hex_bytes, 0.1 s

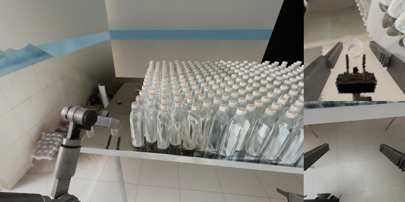R 498 539 275, 19 68 71, 97 0 -26, 92. L -214 486 602, 19 71 68, 96 0 -27, 50. Base. Head 14 30. Camera 535, -1 50 87, 100 1 0

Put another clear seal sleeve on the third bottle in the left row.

8008008008008008000007F97F782180880280576D800800800800800
